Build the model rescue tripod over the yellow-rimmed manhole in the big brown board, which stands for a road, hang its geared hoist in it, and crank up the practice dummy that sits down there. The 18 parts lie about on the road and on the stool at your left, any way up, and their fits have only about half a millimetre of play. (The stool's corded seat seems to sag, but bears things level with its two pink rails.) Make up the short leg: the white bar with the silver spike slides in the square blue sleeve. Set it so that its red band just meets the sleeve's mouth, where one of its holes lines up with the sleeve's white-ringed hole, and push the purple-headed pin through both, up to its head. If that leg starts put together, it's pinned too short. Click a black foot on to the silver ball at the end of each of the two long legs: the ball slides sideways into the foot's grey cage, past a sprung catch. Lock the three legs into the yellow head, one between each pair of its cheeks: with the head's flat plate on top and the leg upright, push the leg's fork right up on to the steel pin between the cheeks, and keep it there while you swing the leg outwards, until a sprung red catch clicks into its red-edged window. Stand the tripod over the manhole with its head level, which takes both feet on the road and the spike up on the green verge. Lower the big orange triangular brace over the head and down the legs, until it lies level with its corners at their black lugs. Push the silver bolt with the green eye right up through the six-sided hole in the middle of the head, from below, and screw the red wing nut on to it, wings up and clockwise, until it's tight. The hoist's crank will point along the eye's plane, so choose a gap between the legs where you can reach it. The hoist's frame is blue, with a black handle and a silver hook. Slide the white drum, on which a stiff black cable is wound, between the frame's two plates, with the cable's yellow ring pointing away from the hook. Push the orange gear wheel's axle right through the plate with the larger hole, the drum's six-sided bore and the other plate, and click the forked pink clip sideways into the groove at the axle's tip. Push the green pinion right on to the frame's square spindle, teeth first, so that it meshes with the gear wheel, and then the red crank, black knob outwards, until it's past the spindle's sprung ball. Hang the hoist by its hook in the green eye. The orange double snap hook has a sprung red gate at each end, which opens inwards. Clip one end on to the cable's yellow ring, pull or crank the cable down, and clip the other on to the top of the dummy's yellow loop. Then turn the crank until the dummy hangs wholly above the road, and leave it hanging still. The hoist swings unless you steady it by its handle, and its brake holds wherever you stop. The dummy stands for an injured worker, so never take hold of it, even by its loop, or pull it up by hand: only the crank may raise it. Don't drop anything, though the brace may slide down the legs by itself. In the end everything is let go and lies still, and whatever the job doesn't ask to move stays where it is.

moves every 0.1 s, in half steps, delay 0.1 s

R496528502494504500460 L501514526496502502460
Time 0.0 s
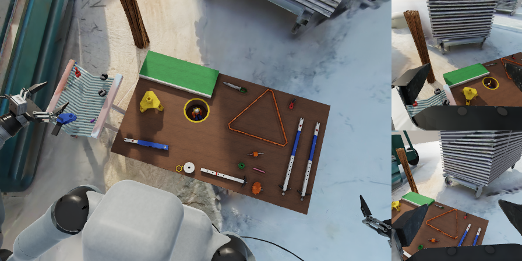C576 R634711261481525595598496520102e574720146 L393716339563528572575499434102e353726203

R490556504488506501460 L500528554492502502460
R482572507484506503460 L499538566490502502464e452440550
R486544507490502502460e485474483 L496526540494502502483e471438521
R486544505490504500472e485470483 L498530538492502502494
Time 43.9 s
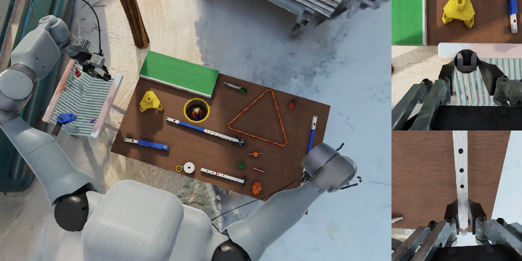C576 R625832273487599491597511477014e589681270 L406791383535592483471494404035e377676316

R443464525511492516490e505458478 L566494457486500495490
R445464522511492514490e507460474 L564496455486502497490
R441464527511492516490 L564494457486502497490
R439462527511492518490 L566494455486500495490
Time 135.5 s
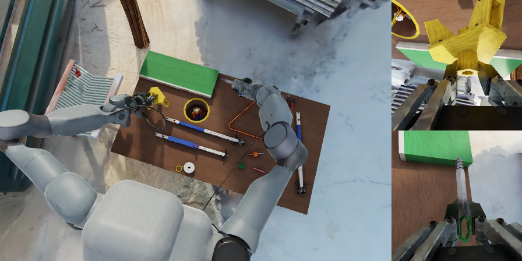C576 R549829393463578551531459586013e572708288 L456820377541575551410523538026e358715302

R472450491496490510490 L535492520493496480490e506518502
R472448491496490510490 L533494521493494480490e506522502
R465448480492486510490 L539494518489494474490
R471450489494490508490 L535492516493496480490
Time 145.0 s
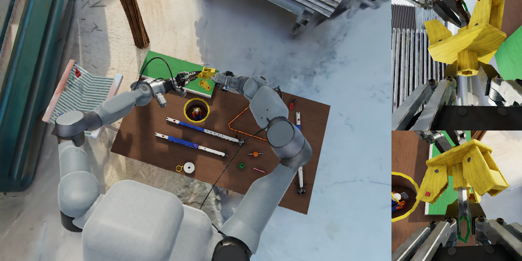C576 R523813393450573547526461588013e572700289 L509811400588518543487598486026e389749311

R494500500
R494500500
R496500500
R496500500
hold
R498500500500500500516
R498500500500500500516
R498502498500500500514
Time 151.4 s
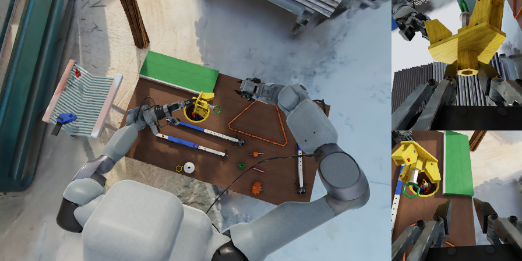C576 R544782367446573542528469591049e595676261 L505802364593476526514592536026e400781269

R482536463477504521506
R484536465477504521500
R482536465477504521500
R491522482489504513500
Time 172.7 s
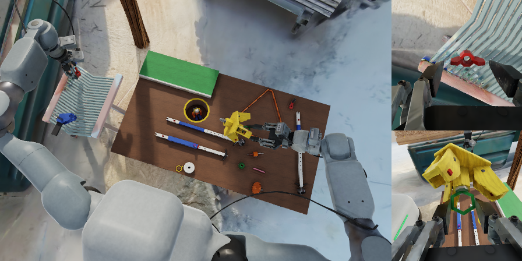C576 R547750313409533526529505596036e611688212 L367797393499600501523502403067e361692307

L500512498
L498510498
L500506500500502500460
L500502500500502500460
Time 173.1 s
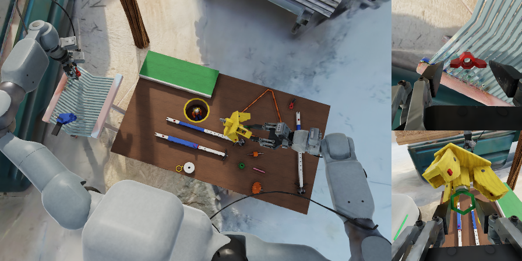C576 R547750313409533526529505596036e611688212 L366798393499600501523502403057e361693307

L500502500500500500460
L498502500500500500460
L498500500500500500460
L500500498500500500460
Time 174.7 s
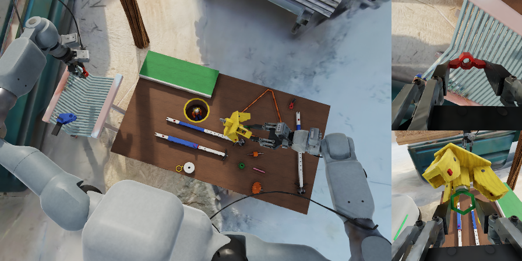C576 R547750313409533526529505596036e611688212 L384784384513599498520496402047e356689300

L541484482500502490490
L541486480498502492490
L555480476497502488490e496490492
L569474471497504484490
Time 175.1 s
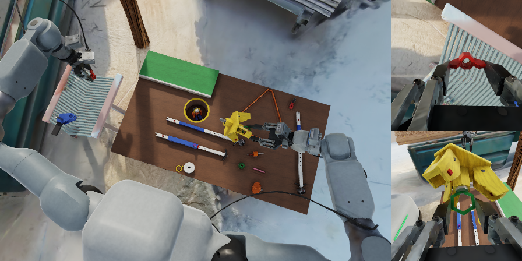C576 R547750313409533526529505596036e611688212 L395781380521598497518493402047e354689298

L537486480498502492490
L537488478498502492490
L553480474497502488490
L567474471497502486490
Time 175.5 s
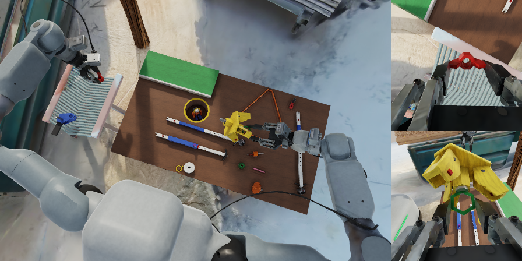C576 R547750313409533526529505596036e611688212 L404778375528596495517490402047e353688297

L543484482498502492490
L541486482498502490490
L553480476497502488490e498488494
L565476469497504486490e498488492
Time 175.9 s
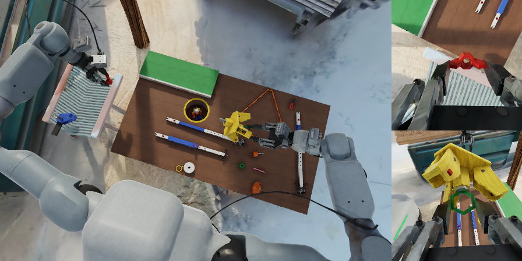C576 R547750313409533526529505596036e611688212 L414774371536593493515487402047e352688296

L537486480498502492490
L539486480498502492490
L553482476497502488490
L567476467497504486490
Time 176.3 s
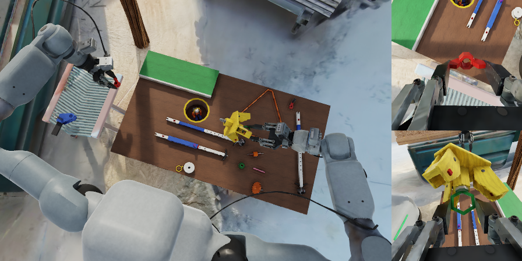C576 R547750313409533526529505596036e611688212 L424770367543590490512484402047e352687295

L539486480500502492490
L539488480498502492490
L553482474497500488490e502490498
L567478467497502486490e502488500
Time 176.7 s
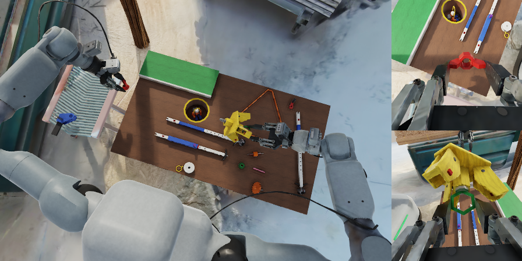C576 R547750313409533526529505596036e611688212 L434767362550586489510482402047e352687295

L539486478498504492490
L537488480498504492490
L553482476497502488490
L567478467497504486490
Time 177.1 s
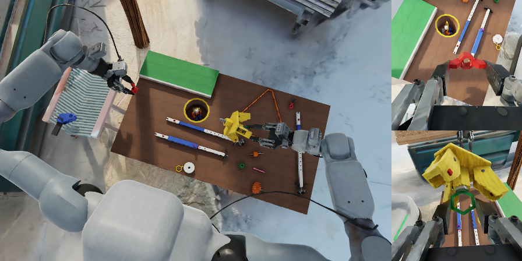C576 R547750313409533526529505596036e611688212 L444764358556582487507480402047e352686295

L539486478498502492490
L539486478498502492490
L553482474497502488490
L564478465495504486490
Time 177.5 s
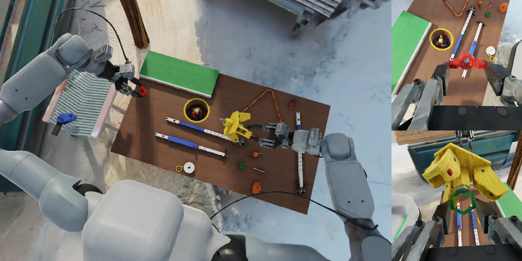C576 R547750313409533526529505596036e611688212 L454760353562577485504478403047e352687295

L539488478498504492490
L539488480498504492490
L555482476497502488490e508488508
L566478465497504486490e510488510
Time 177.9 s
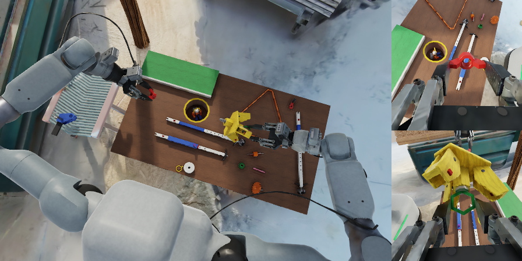C576 R547750313409533526529505596036e611688212 L464757349568571483501475403047e353687296

L537488476500504492490
L537486478498504492490
L555480476497502488490
L567478467497504486490
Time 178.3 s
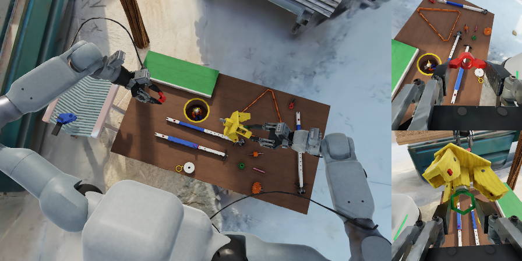C576 R547750313409533526529505596036e611688212 L476753343574565480497474404047e355685299

L539488476498504492490
L539488478498502492490
L555480474497502488490
L566478463497506486490
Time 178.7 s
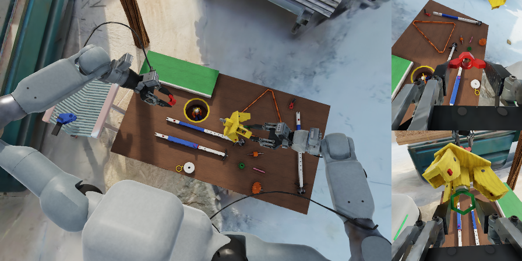C576 R547750313409533526529505596036e611688212 L486749339578559478494472404047e357685301

L539488476500504492490
L537488478498502492490
L553480474497502486490
L566478465497504484490
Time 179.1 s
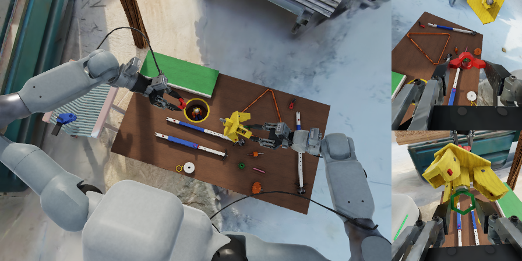C576 R547750313409533526529505596036e611688212 L496746334582552477490472405047e360685304

L539488476498504492490
L539486476498504492490
L553480476497502488490
L559480467497504488490
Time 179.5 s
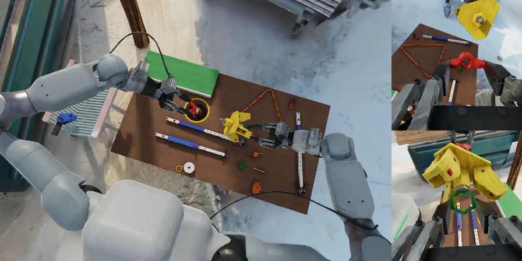C576 R547750313409533526529505596036e611688212 L504743331585546475487471405047e363685307

L537488476498504492490
L531488481498502492490
L531488485498500492490
L531490481500502494490
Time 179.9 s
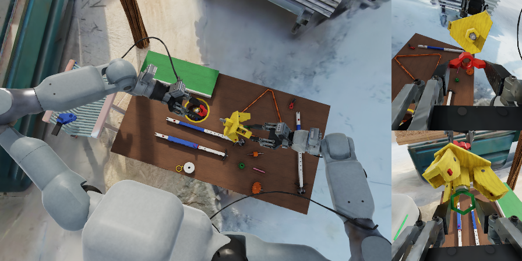C576 R547750313409533526529505596036e611688212 L512740326588540473485471406047e366686311

L525492485500502494490
L521492487
L516494489498502496490
L514494491e506510508
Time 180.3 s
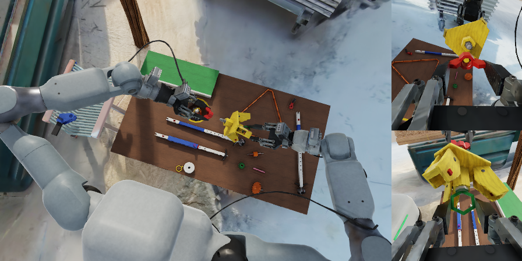C576 R547750313409533526529505596036e611688212 L516739324588537472483471406047e368686313

L512496493
L510496496
L510496494500502498490
L510496494
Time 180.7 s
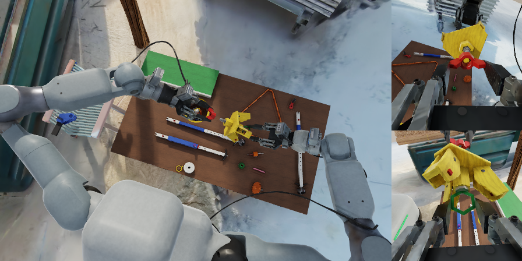C576 R547750313409533526529505596036e611688212 L518738324589537472482471406047e369687314

L508498496
L504498498
L502498500
hold
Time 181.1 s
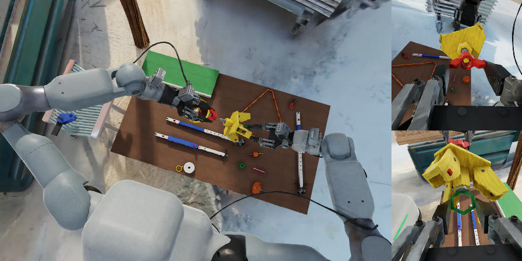C576 R547750313409533526529505596036e611688212 L519738323589536471482470406047e370687314

hold
L506502498
L510504498498500498490
L512506495
L510506500
L508504500
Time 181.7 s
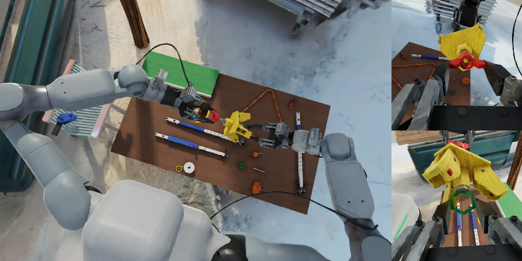C576 R547750313409533526529505596036e611688212 L521739322589535471481470407047e371687315

L508502500
L510504498
L508504498
L504502500
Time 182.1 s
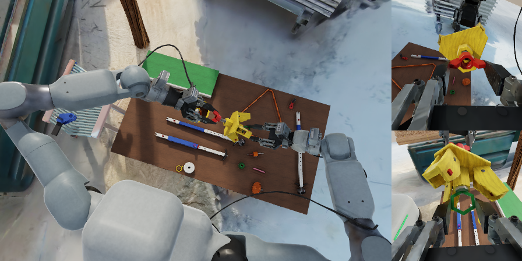C576 R547750313409533526529505596036e611688212 L522739322589535471481470407047e372687316

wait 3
L504500500
L506502498
L508504498
L508504498498500502490
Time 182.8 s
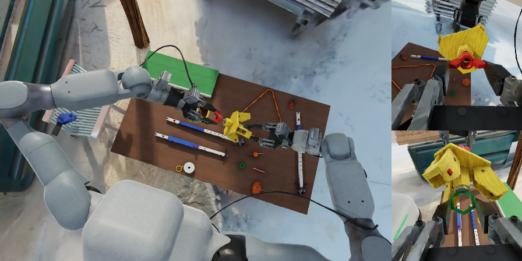C576 R547750313409533526529505596036e611688212 L523740321589535471481470407047e373687317

L508502498
L506504500
L506504498
L508504498
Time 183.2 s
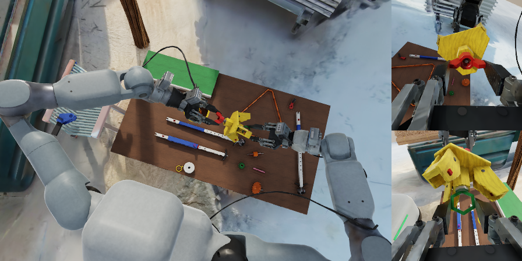C576 R547750313409533526529505596036e611688212 L525740321589536471482469407047e375687318

L500500500
L500500500
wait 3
L500500500539516486490
L500500500579532474490
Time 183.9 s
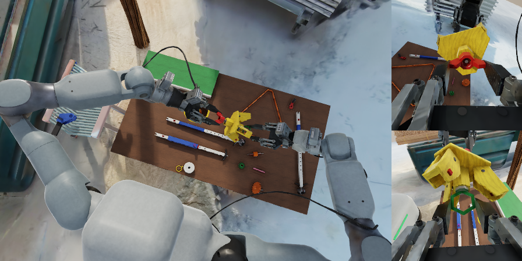C576 R547750313409533526529505596036e611688212 L525740322589536471473490404047e375688318

L500500498593538470490
L500500498593538470490e494518498
L500500498591538470490e492524498
L498498498591538468490
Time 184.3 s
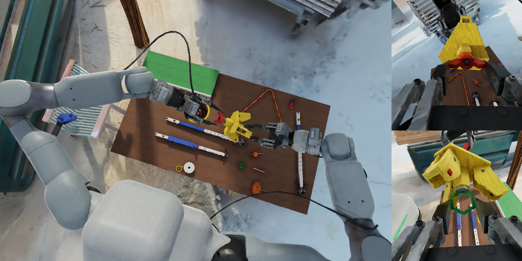C576 R547750313409533526529505596036e611688212 L526740322588536471455551427047e374689318

L498500500591538468490
L498500500591538470490
L498500500591536470490
L498500500591536470490e490542496
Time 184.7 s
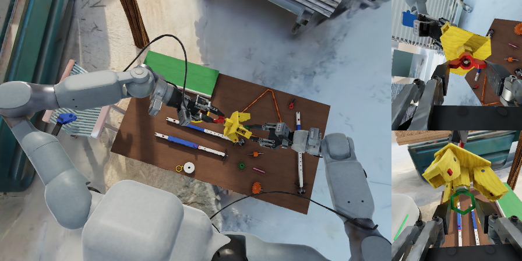C576 R547750313409532526529505596036e611688212 L526739322588536470460591493047e374693318

L502502500591538470490e492546498
L502502500591538468490
L500502500593538468490
L498502500597540468490
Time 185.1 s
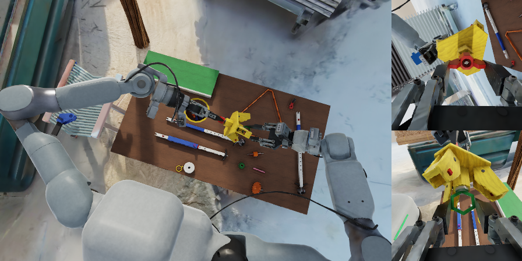C576 R547750313409533526529505596036e611688212 L526739321588537470487580558047e373699318

L498500500601542465490
L498500502603542465490
L500502500601542465490
L502502500595538468490
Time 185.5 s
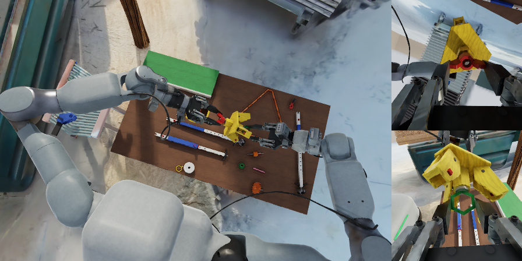C576 R547750313409533526529505596036e611688212 L526739320588537470524519595047e373701318

L500502502593538470490
L500502500593538470490
L500502502551522484490e498516498
L498502502512504495490e498518498
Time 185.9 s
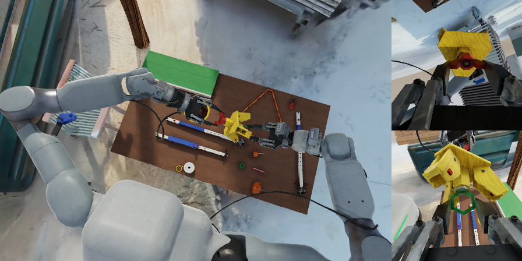C576 R547750313409533526529505596036e611688212 L526739320588537470544460580047e373701318

L500500502
hold
L500500500
hold
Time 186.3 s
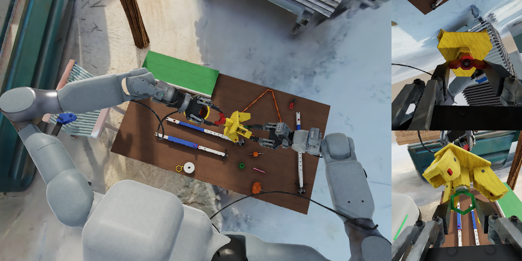C576 R547750313409533526529505596036e611688212 L526739320588537471543460581047e373703318

hold
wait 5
L500500500500500500520
L500500500500500500519
L500500500500500500517
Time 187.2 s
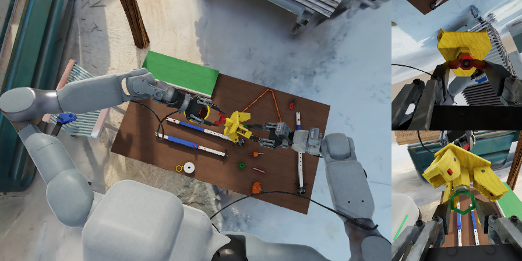C576 R547750313409533526529505596036e611688212 L526739320588536471543460581062e373703318

L500500500500500500506
hold
hold
hold
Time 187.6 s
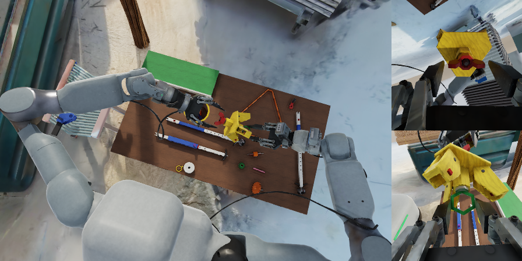C576 R547750313409533526529505596036e611688212 L526739320588536471543460581065e373703318

L500500500459484514500
L500500500419468528500
L498502500409464530500
L500500502409462530500
L500502500407462532500e500524498
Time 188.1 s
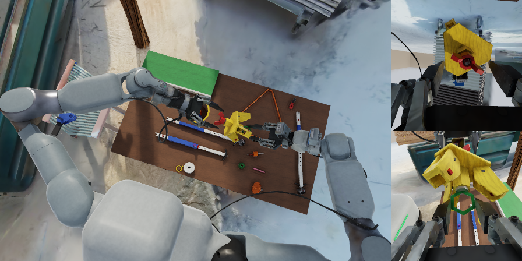C576 R547750313409533526529505596036e611688212 L527739320588536471521526594065e372704317

L500500500407464530500e500520498
L500500498407464530500
L498502502409462532500
L500502500409462532500
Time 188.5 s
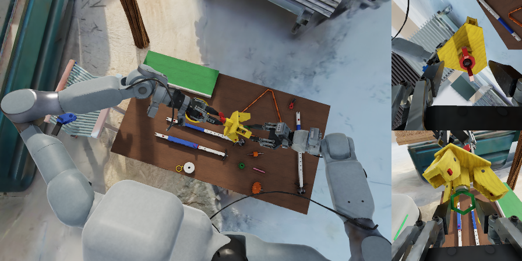C576 R547750313409533526529505596036e611688212 L527739321588536470486581557065e372705317

L500502498405462532500
L498502500401460534500
L498502500397460535500
L500504500396458537500
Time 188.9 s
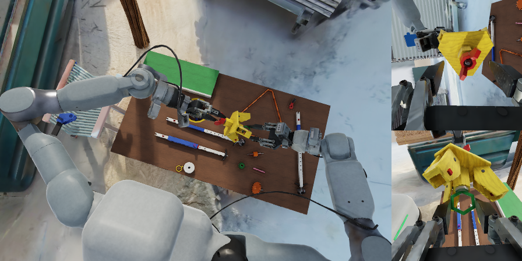C576 R547750313409533526529505596036e611688212 L527739321589535470461591490065e373701318

L500506502398458537500
L500504500399460535500
L498504500405462532500
L500504502449478520460e500514500
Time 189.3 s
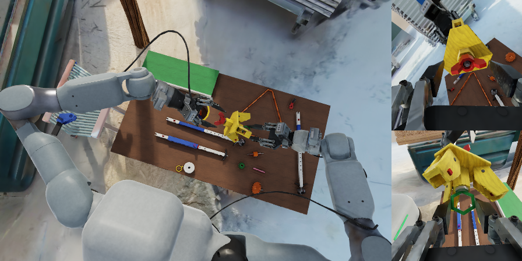C576 R547750313409533526529505596036e611688212 L526740321589535470456545422065e373699318

L500502502488494507460e500514500
L500498502500500500460
L500498502500500500460
L500498502500500500460
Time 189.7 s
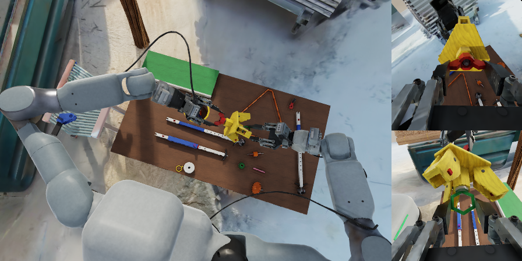C576 R547750313409533526529505596036e611688212 L526740321588536470457540419047e373700318

L500498502500500498460
hold
hold
hold
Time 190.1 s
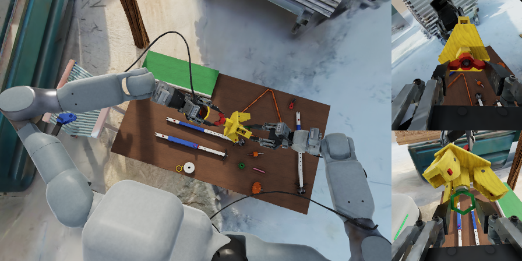C576 R547750313409533526529505596036e611688212 L526740321589536470457540419047e373701318

hold
L502500502538516488490
L502500502577532475490
L502500502591536470490
L502500500589536470490
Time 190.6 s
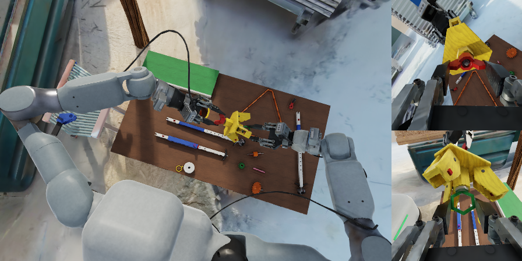C576 R547750313409533526529505596036e611688212 L527740321588536470454577455047e373702318

L502500498589536470490e498528498
L502500498589536470490e498536496
L502498498589538468490
L502498498589538470490
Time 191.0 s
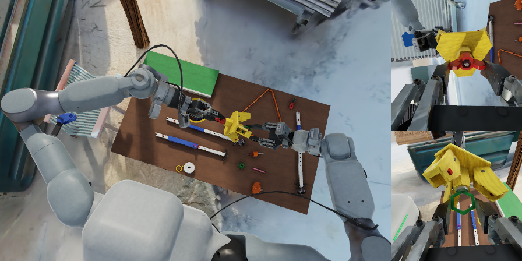C576 R547750313409533526529505596036e611688212 L527740321588537470474590534047e373707317

L502498500589538468490
L502498500593538468490
L502498500597540468490
L502498498601542465490e502494502
